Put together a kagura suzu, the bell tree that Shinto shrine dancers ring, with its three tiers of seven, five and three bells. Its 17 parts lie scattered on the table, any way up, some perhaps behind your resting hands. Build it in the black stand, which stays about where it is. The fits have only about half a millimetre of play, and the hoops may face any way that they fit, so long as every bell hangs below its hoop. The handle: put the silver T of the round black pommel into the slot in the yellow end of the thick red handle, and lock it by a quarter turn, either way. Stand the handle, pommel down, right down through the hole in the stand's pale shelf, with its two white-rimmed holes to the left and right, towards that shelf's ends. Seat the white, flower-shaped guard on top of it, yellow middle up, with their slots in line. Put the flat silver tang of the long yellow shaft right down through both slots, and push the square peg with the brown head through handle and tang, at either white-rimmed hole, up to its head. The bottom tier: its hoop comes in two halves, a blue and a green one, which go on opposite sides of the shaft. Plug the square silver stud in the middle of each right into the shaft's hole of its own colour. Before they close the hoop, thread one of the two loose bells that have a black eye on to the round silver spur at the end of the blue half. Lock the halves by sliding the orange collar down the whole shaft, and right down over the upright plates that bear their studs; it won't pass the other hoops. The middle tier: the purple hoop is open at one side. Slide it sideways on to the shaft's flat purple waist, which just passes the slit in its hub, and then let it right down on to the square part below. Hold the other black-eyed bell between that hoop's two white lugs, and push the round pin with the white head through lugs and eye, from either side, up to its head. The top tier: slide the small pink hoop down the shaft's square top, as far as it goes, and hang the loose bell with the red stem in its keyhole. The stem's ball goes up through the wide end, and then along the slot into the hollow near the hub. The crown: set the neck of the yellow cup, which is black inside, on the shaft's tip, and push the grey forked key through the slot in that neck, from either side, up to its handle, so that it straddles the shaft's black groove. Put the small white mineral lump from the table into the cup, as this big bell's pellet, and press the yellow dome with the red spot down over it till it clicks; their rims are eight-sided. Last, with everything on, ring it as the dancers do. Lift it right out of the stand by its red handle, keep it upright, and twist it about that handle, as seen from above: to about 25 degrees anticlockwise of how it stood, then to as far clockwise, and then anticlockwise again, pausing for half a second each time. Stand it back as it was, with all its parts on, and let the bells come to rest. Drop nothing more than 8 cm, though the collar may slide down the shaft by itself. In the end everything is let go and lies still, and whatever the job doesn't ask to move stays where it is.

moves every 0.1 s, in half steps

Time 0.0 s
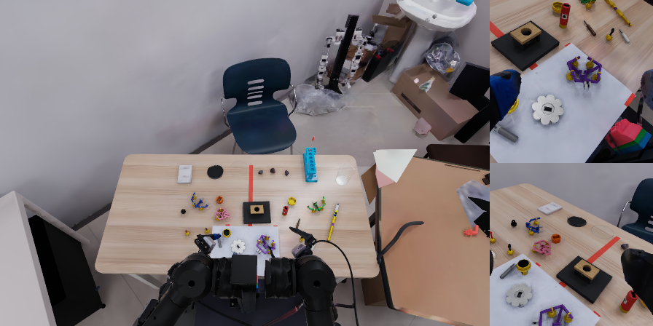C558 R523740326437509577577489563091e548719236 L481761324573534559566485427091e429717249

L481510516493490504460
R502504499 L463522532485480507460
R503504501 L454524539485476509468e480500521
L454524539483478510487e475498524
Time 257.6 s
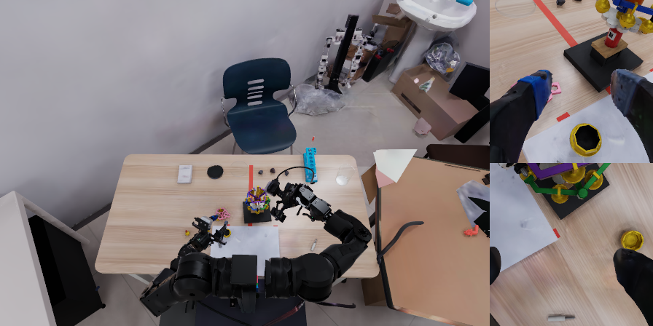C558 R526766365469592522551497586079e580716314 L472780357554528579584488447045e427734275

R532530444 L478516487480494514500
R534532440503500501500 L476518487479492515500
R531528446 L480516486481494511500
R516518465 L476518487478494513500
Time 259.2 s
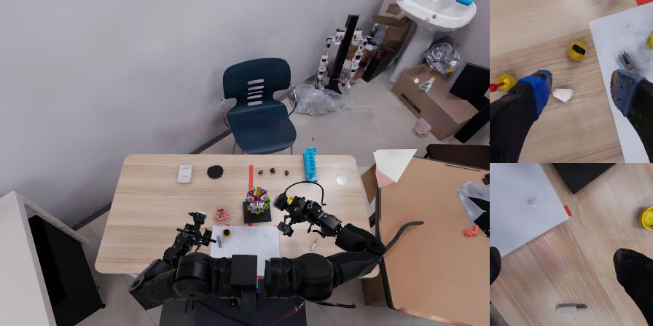C558 R533772354468592524551495586079e587713303 L450796348514587548595501470045e421728279

L502510499
L503514501
L504516502
L504518502
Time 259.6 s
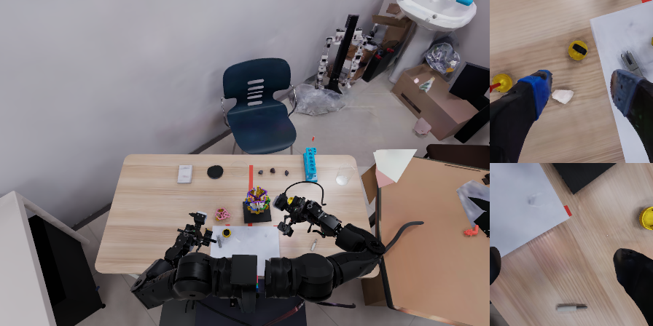C558 R533772354468592524551495586079e587713303 L450799348513587547596501470045e422730280

L504516502
L503516505
L502514503
L503508501
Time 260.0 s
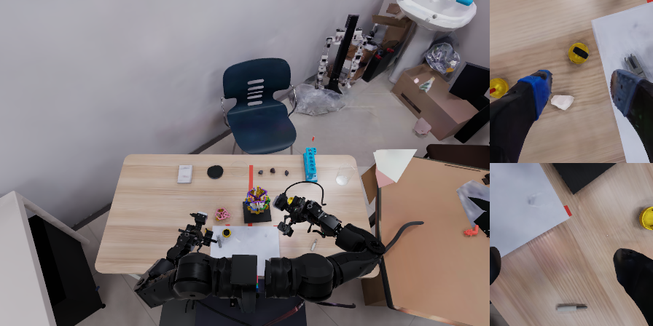C558 R533772354468592524551495586079e587713303 L451801349513587547596501471045e423731281

hold
hold
hold
L503502501
L501504502
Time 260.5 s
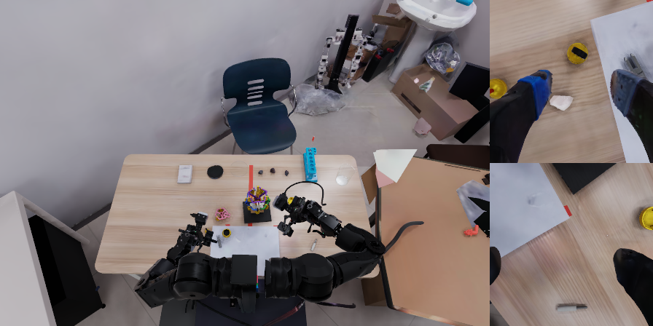C558 R533772354468592524551495586079e587713303 L451802349514587547595501470045e424732281

L501504502
hold
L502510503
L502518508
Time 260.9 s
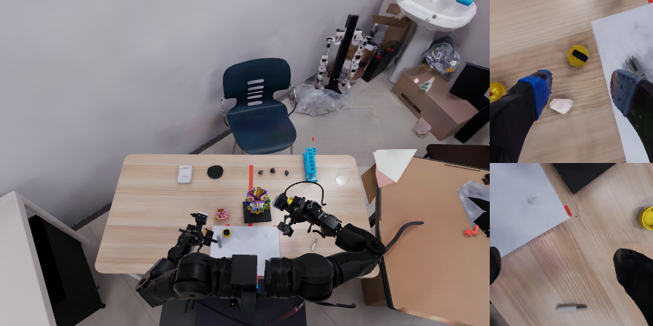C558 R533772354468592524551495586079e587713303 L451803349514587547595501470045e424732282

L503526510
L503528510
L502526508
L500514504
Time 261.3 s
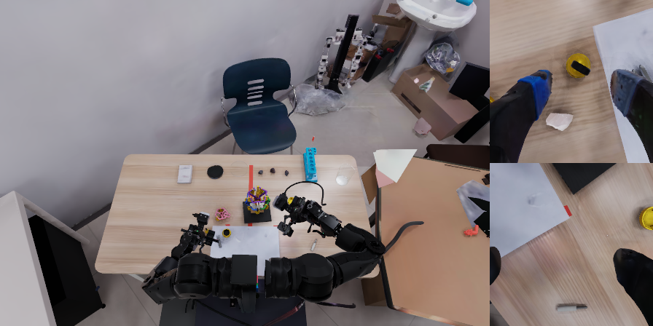C558 R533772354468592524551495586079e587713303 L452808351514587547595501470045e427735284

L501510506
L501512506
L504514507
L501514506
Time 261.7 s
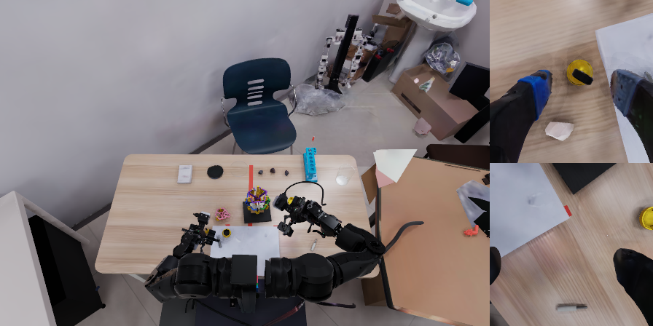C558 R533772354468592524551495586079e587713303 L452810352514587547595501470045e429737285

L502514508
L500510504
L501506502500500500460
L500502500500500500460
